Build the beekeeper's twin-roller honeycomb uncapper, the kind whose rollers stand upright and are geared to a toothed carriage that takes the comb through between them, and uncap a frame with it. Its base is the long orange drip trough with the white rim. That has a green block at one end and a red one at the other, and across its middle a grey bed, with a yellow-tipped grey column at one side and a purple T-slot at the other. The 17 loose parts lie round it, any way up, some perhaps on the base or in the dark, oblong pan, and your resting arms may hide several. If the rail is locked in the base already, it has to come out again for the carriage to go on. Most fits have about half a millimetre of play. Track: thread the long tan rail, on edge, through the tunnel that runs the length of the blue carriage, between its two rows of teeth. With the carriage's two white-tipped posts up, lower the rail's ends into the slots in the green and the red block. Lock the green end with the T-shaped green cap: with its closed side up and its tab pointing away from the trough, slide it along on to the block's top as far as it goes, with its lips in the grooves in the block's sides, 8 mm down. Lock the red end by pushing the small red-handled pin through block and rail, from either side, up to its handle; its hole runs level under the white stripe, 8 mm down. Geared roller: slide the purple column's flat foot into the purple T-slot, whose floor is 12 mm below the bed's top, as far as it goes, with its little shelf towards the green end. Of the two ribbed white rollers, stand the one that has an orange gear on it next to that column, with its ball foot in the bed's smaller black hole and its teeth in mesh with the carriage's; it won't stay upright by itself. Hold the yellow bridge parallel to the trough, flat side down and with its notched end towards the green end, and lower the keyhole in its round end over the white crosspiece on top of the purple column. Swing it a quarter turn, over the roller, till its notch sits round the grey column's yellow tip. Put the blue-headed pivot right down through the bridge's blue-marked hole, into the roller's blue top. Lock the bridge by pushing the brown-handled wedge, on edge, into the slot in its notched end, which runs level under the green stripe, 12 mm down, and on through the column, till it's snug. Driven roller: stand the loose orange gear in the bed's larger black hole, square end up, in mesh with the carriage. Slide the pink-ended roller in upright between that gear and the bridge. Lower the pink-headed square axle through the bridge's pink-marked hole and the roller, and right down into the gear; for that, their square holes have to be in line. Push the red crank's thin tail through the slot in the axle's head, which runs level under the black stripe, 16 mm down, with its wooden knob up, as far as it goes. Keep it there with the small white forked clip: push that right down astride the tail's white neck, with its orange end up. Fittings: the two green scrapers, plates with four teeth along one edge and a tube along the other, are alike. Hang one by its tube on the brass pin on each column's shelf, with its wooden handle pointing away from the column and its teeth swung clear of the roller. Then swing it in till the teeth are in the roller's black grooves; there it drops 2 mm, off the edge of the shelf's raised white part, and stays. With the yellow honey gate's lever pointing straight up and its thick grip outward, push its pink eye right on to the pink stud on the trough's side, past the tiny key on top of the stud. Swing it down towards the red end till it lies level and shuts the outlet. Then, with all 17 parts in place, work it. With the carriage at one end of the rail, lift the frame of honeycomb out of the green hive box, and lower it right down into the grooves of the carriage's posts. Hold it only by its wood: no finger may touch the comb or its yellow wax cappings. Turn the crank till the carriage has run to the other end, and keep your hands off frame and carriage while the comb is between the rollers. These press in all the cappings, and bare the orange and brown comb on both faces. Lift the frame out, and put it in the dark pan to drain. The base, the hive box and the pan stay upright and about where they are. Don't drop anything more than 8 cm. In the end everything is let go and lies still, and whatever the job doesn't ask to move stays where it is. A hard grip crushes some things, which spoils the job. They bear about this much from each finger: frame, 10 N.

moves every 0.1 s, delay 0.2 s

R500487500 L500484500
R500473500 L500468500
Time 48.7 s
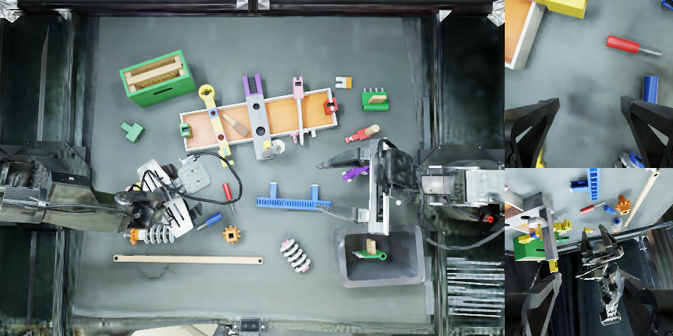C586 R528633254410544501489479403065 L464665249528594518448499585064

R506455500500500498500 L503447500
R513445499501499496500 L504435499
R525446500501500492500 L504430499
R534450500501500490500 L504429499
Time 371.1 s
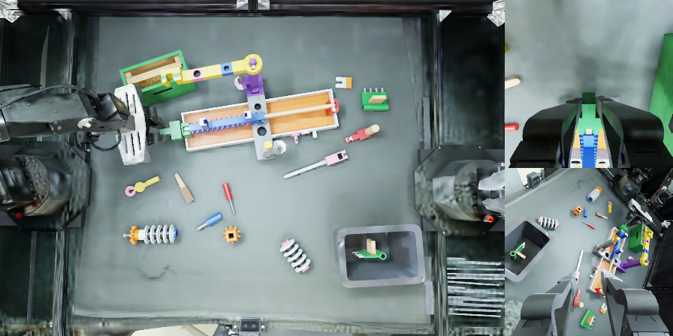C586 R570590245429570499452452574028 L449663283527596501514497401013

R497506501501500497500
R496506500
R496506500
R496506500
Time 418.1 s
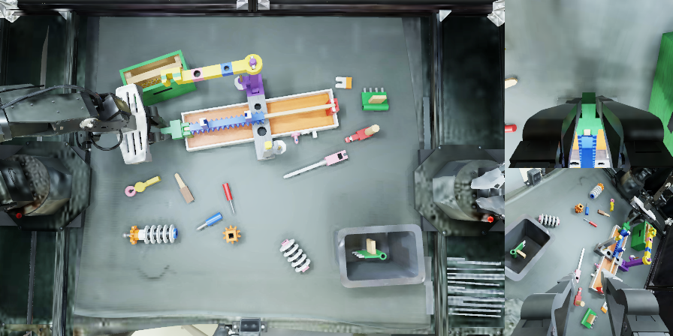C586 R569592246431572499451453573029 L449664284526597502514498401013

L504498499
L504498499
L504498499
L504498499
L504498499
L504498499
L503498499
L502498499
L503497499
L503497499
L503497499
L502498499
L502498499
L503497499
L503497499
L502498499
L502498499
L503497499
L502498499
L502498499
L503497499
L503497499
L502498499
L502498499
L502498499
L502498499
L502498499
L503497499
L502498499
L502498499
L502498499
L502498499
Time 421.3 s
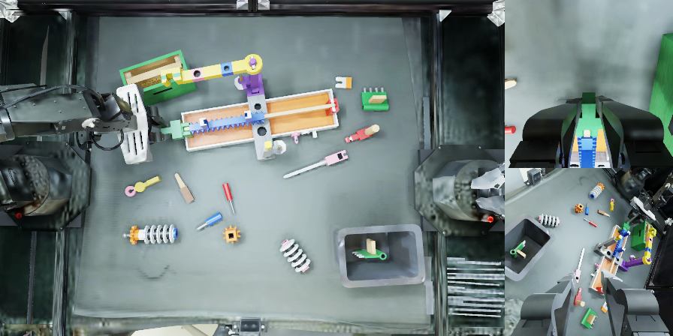C586 R569592246431572499451453573029 L449664284525597502514498401013

L503497499
L500498499
L498498498
L497497498
L494498498
L495499498
L495501498
L494503498
L494503498
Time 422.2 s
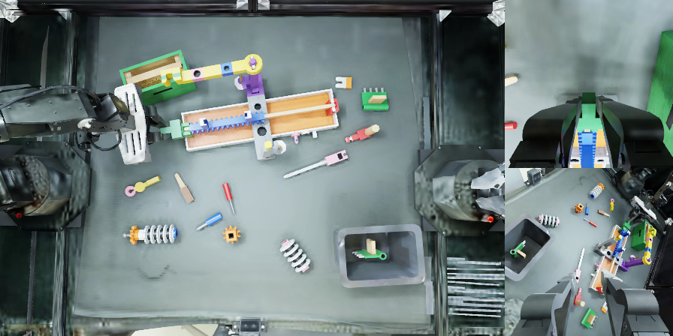C586 R569592246431572499451453573029 L449663284527596502515498401013

L494503498
L494502498
L494502498
L495502499
L496502499
L496502499
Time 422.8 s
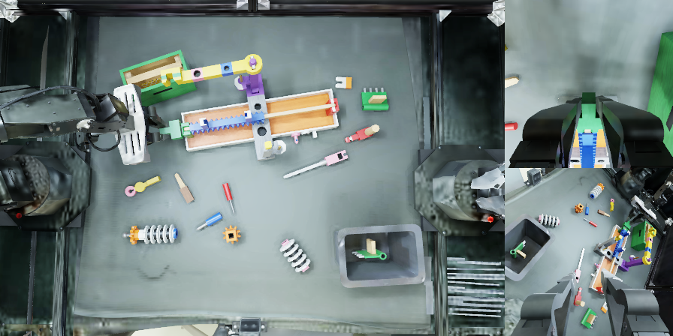C586 R569592246431572499451453573029 L449663283527596502514498401013

L496502499
L496502499
L496502499
L496502499
L496502499
L496502499
L496502499
L496502499
L496502499
L496502500
L496502499
L496502499
L496502499
L496502499
L496502499
L496502499
L497502499
L498501499
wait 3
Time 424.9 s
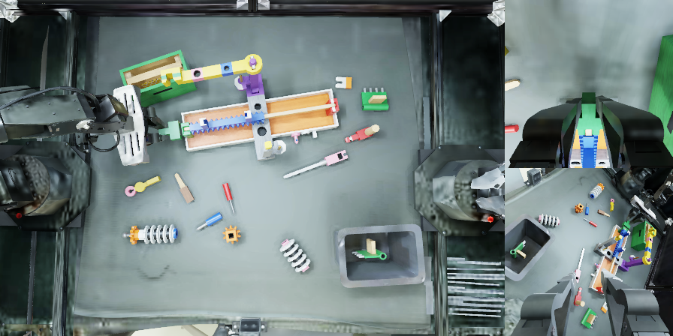C586 R569592246431572499451453573029 L448663283526596502514498401013

hold
L499501500
L498499501
L497498500
L499497501
L501499501
L503499502
L505499502
L505499502
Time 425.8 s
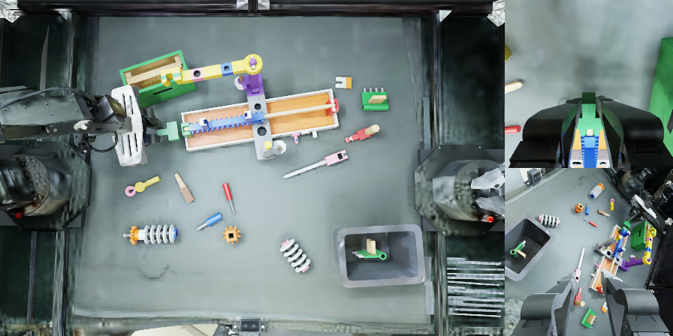C586 R569592246431572499451453573029 L448663283526597501514498401013

L505499502
L505499502
L504499502
L504499502
L504499502
L504499502
L504499502
L504499502
L504499502
L504499502
L504499502
L504499502
L504499502
L504499502
L504499502
L504499502
L503499502
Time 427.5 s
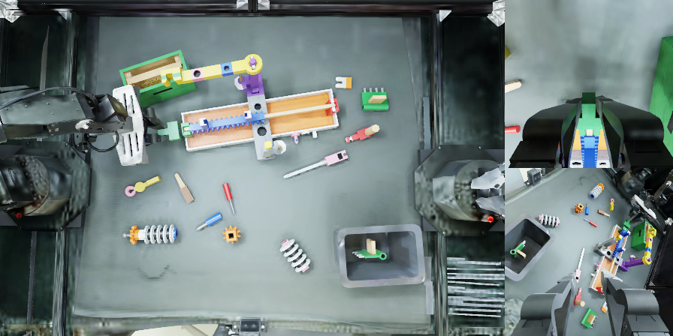C586 R569592246431572499451453573029 L448663283526597501514498401013

hold
hold
hold
L502500500
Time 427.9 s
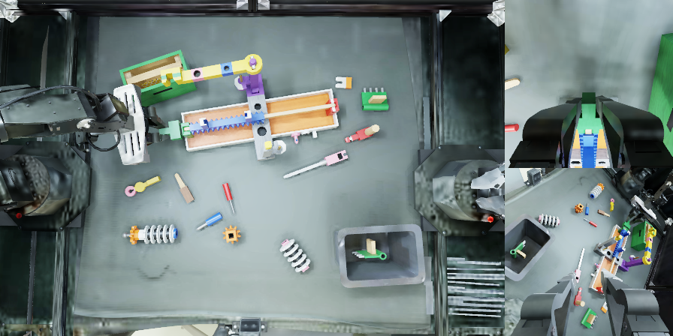C586 R569592246431572499451453573029 L449663283526596502514498401013

L503499501
L504500501
L504500500
L503499500
L502499500
hold
